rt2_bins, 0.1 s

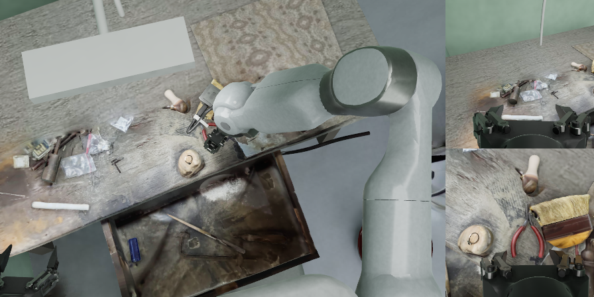R 484 -94 33, 13 11 -99, 65 -76 0, 75. L 295 331 224, 78 -22 -58, -27 -96 1, 89. Camera 118 -10 1330, 25 -6 -97, -24 -97 0

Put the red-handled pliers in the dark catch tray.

0 128 128 127 128 128 128 40 128 128 128 128 128 128 0
